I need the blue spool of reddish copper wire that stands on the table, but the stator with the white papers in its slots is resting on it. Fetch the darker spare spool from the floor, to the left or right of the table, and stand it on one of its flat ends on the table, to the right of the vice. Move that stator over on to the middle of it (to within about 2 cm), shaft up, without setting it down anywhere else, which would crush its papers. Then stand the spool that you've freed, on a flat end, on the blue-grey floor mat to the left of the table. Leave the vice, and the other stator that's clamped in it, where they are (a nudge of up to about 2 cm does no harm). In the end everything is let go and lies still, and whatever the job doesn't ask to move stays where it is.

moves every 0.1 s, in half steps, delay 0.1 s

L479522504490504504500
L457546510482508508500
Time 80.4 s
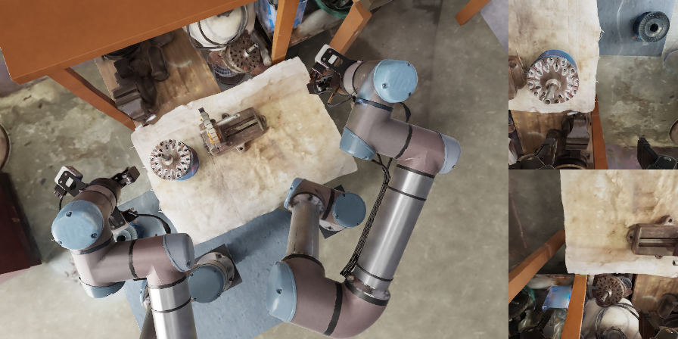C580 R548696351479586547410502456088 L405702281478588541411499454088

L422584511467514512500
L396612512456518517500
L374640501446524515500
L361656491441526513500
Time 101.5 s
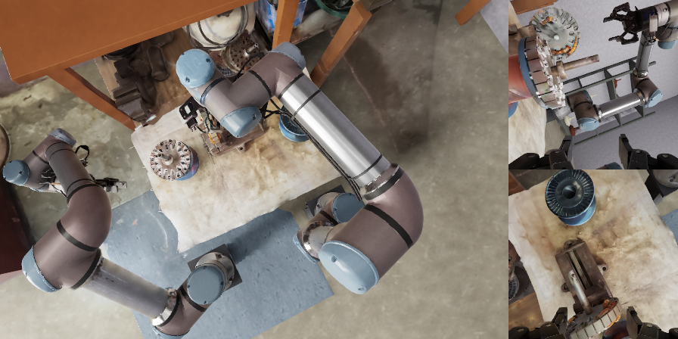C580 R472717328506600504501504400064 L385759280599490493489405470053

R286548421499448497492 L432566535452472496500
R292554411499448497494 L455544521469482496500
R307556402499452497493 L477526510484490498500
R320558396499454497494 L488514504492496499500
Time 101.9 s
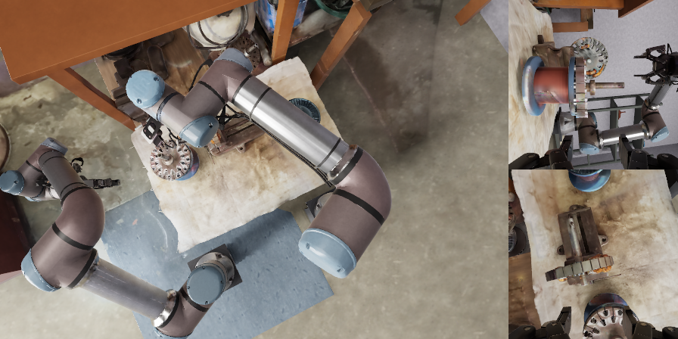C580 R446722319506600505523503403057 L376768285599490509490401491053

R347554403499462497494 L495508502
R371548413501468498495 L497504501
R411534438501478498500
R445522460501486498500
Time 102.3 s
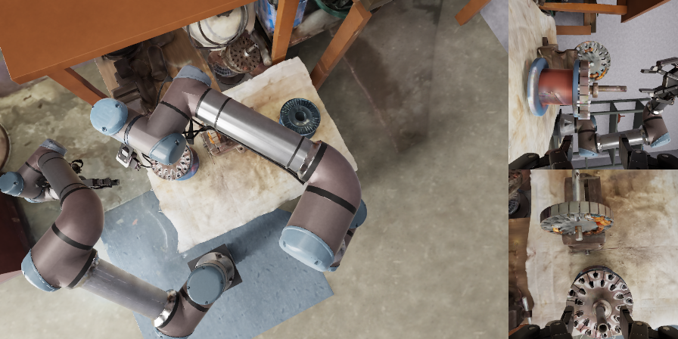C580 R427728308506600506538503408051 L375769286599490510490401493053

R470514477500492500500
R485508490
R491504494
R494502498
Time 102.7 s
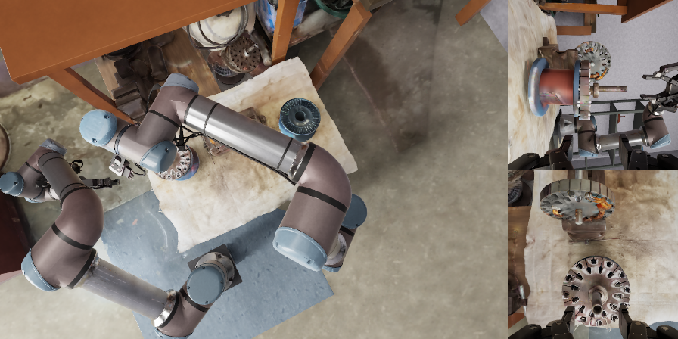C580 R422730304506600506542503409050 L375769286599490510490401493053

R496502498
hold
hold
hold
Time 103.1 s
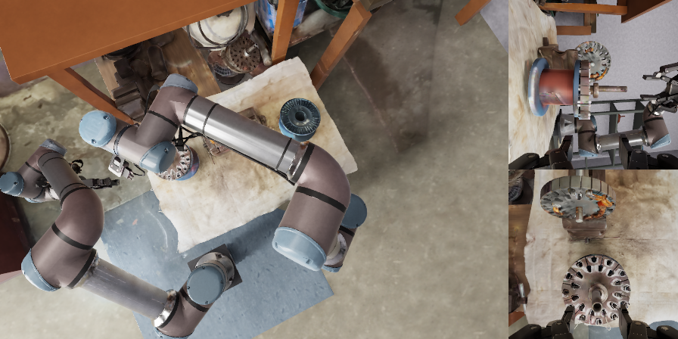C580 R422731304506600506543503410050 L375769286599490510490401493053

hold
R499522502
R498544506
R498568506
R497586507501500498500
R500594506
R501598507
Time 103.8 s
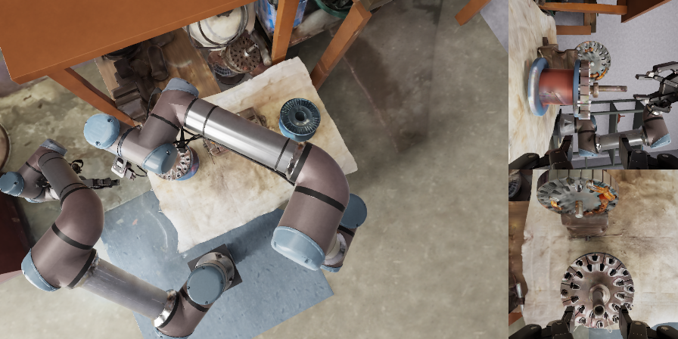C580 R421737304506600506543503410050 L375769286599489510490401493053

R504590506
R506582507
R507560505501500498460
R505540504501500498460
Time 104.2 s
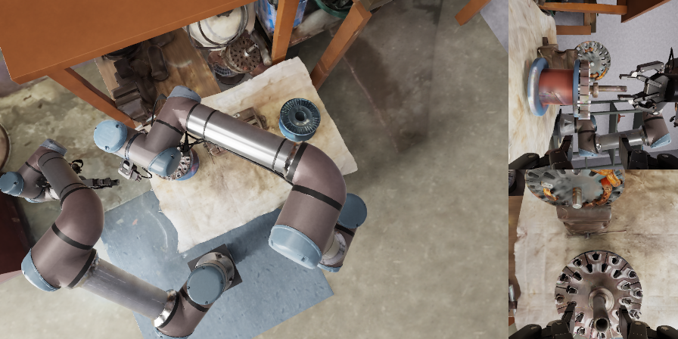C580 R421748305506600506543503410050 L375769286599490510490401493053

R505524504501500498460
R503512503
R503506503501500498461
R503504503501500498476
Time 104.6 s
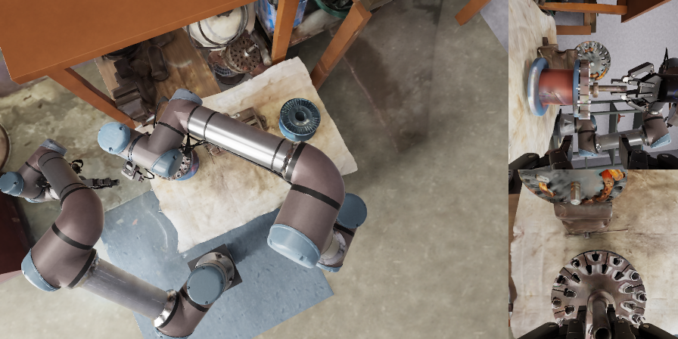C580 R421752305507600507543503410021 L375769286599490510490401493053

R504502500501500498483
R504502500501500498483
R504502500501500498483
hold
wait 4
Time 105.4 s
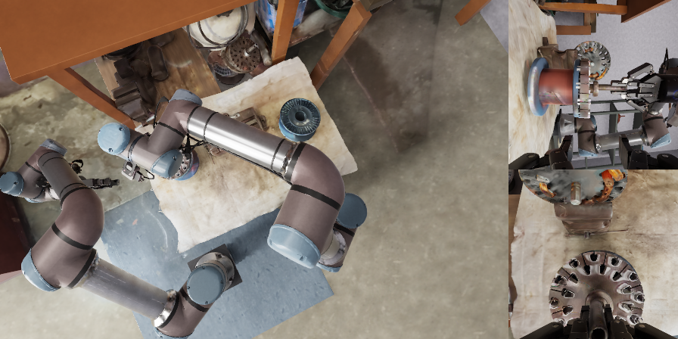C580 R421752305507600507543503410018 L375769286599490510490401493053

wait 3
R502482501
R502464501
R511438494
R517414490
R554410468500500504490
R586412449
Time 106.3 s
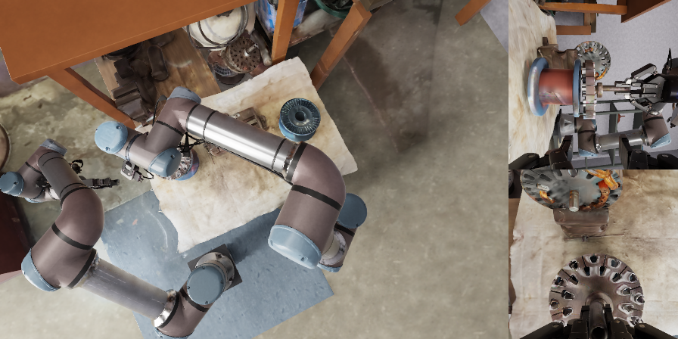C580 R423747304509599506543502410018 L375769286599490510490401493053

R623430425498502506490
R652448409498502506490
R672466402495502507490
R682480397497502507490
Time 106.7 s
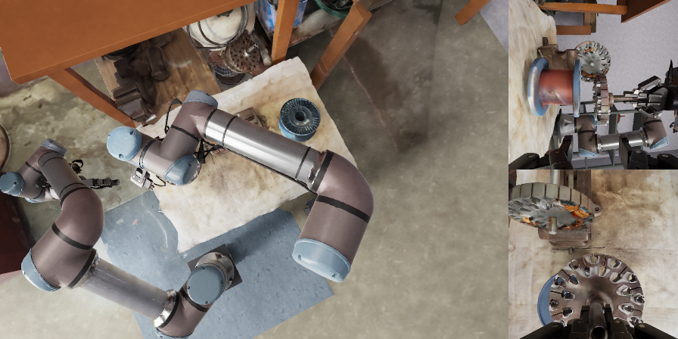C580 R436739296508600506543502410018 L375769286599490510490401493053

R694494417497502507490
R701504437497502507490
R706512478495502507490
R705516510495502507490
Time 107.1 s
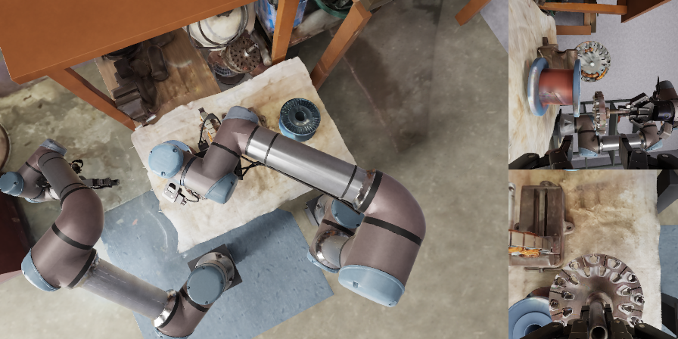C580 R459738286506600504543501409018 L375769286599490510490401493053

R700518549495502507490
R693518577495502507490
R684518601497502507490
R678518616497500507490
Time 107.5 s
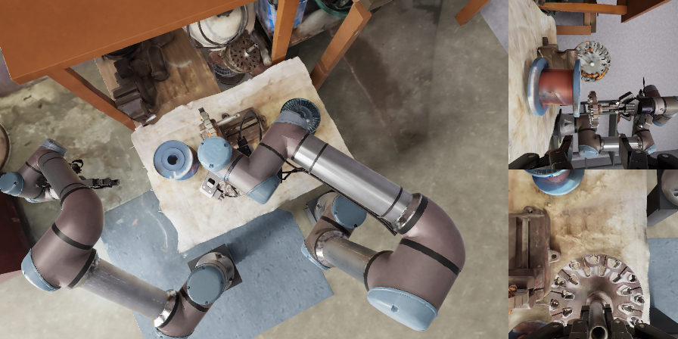C580 R484740290504600501542500409018 L375769286599490510490401493053

R667520631497500507490 L519508523
R657520644498500506490 L539514546
R646520657 L570524576501500498500
R635518667 L594530597
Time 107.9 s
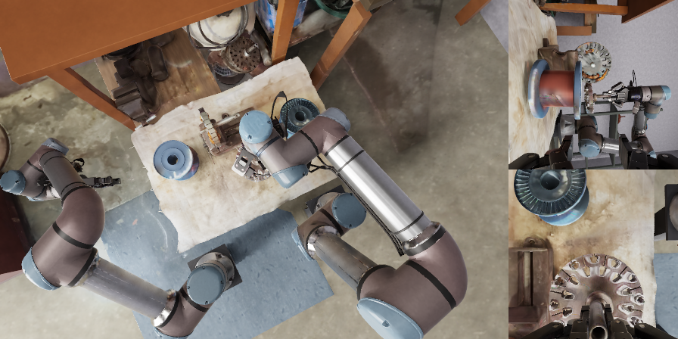C580 R504743306502600500542499409018 L376770288599490510490401493053

R627516675 L601530597
R624514678 L599528592
R618516667 L572520566
R612512654 L548512541
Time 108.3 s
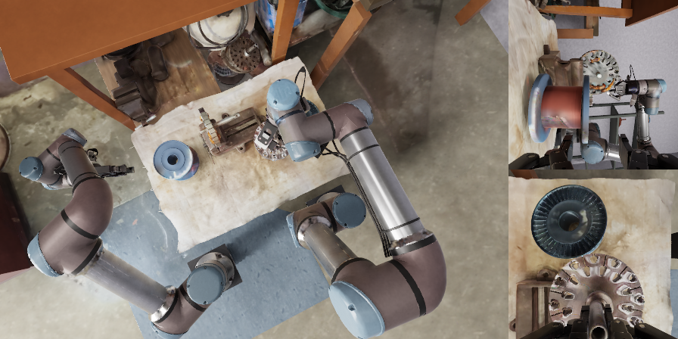C580 R520746326501600499542498409018 L387774299599489510489401493053

R599510627 L528506522
R587508605 L513502510
R561504572 L507500505
R539500546 L504498502
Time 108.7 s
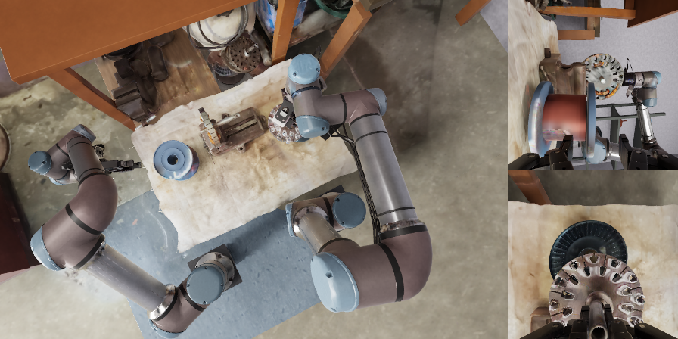C580 R532748341501600499542498409018 L392775303599489510489401493053

R521496528
R510496517
R504494510
R501494509
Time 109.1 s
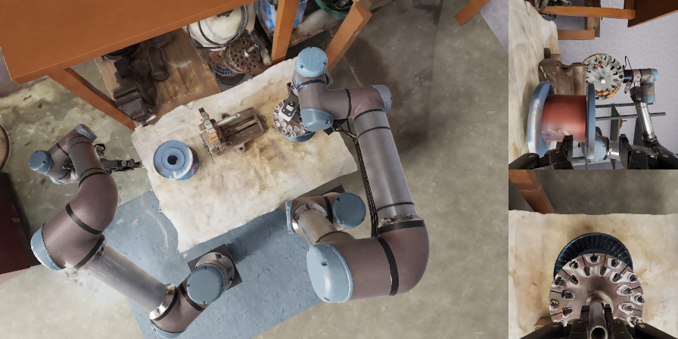C580 R536748345501600499542498409018 L392775304599489510489401493053

R500494506
R500496504
hold
hold
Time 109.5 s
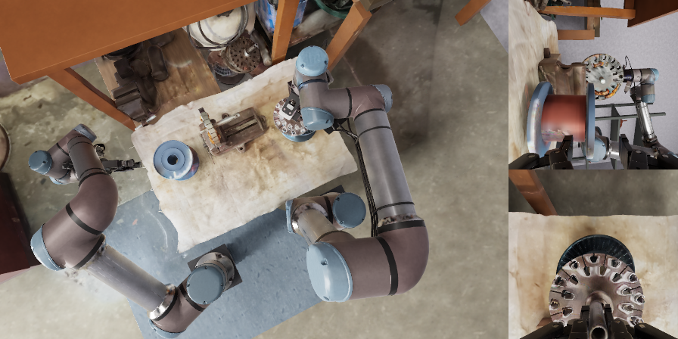C580 R536748346501600500542499409018 L392775303599489510489401493053

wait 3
R521506506 L520502504
R541514515 L542500508
R554524520 L562500512
R561532520 L578500515
R552538517 L586500511502500501500
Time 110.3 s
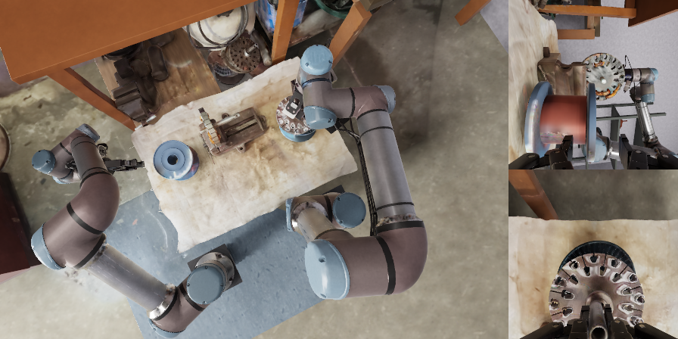C580 R540749348500600500542500409018 L396775304599489510489401493053

R540542512 L591500511
R525542508 L586500507
R516540504 L578500506
R508530501 L555500503502500501460
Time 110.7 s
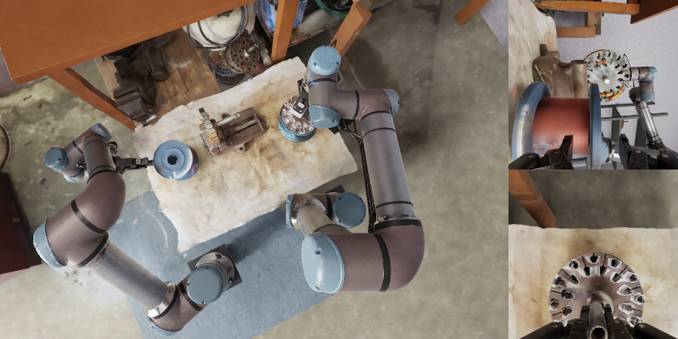C580 R545753350500600500542500409018 L406775305599489510490401492053

R504522500 L536500502502500501460
R503514499499500502533 L521500502502500501460
R501510498499500502533 L511500500
R501506498499500502533 L506498500500500500460
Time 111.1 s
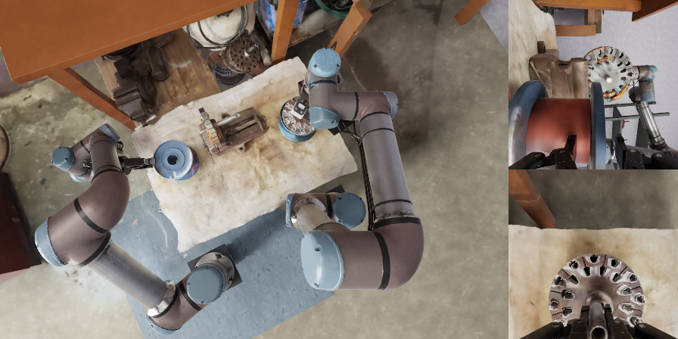C580 R545755350500600500542500409018 L411775305599489510490401492037

R500504500500500500533 L504500502499498502470
R500500500500500500529 L500500500500500500478
R500500500500500500511 L500500500500500500480
L500500500500500500480
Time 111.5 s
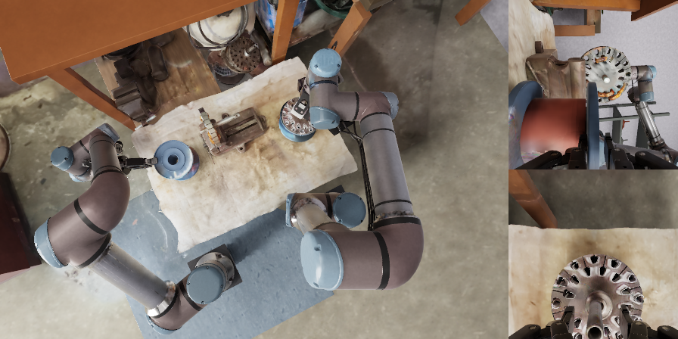C580 R546756350500600501542501409051 L411773305599489510490401492020

L500500500500500500480
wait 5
R499478502 L500480500
R500456504 L499462502
R500420506 L500440500
R500394506 L498420499
R500376504 L498434499
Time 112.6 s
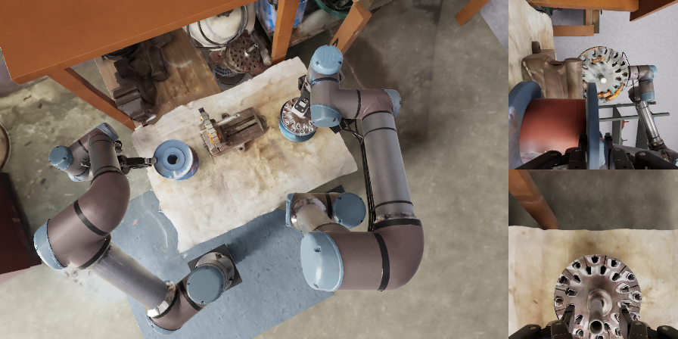C580 R546751350500600500542501409051 L412770305599489510490401492020

R500368500 L498450499
R500378496 L498470499
R500390494 L498482499
R500422494 L498490499
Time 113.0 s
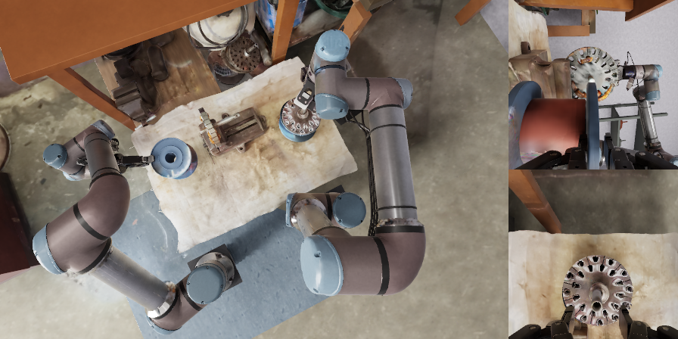C580 R546736351500600500542501409051 L412764306599489510490401492020

R500450496 L498492499
R500472496 L500494500
R501486498
R501494498
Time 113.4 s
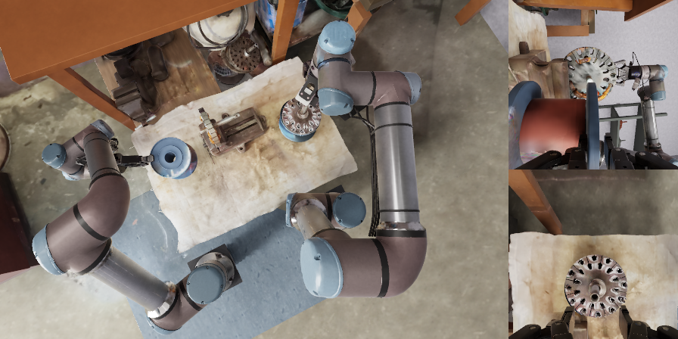C580 R546728350500600501542501409051 L411763305599489510490401492020

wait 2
R499506502
R499506502
R499506502
R500504500
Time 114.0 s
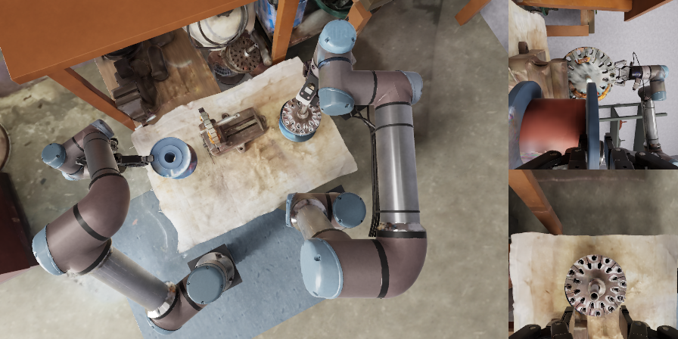C580 R546728350500600501542501409051 L411762305599489510490401492020

hold
hold
hold
hold
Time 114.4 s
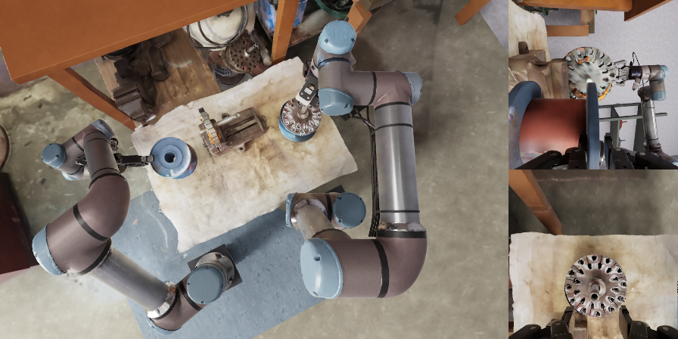C580 R546728350500600501542501409051 L411762305599489510490401492020

hold
L476500479501508498490
L451500456501516498490
L412500423502528496490
L383500396502536496490
L360502372502542496490
L345506355501546498490
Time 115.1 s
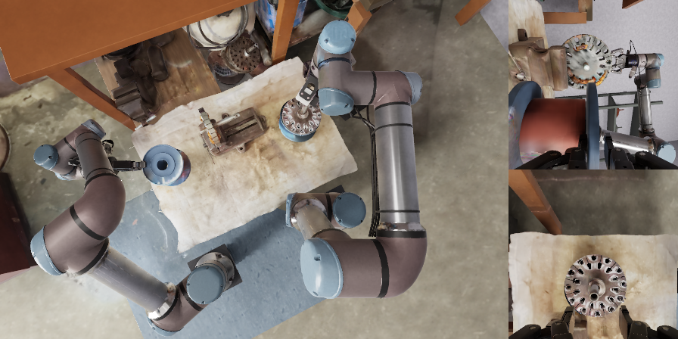C580 R546728350500600500542500409051 L403762298599488500488401492020

L339512344500548500490
L338520337500550500490
L343540334499552502490
L353560332499554502490
